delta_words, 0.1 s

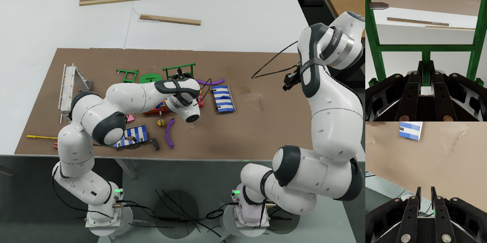R 474 777 575, -20 98 -6, 91 21 37, 19. L 0 967 816, -18 17 97, -98 5 -19, 12. Camera 1126, 2 89 46, 100 -2 0

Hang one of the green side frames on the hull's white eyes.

R right 0 tipaway 0 close 1 L left 1 down 29 near 12 tipnear 2 cw 3 tipleft 2 close 12
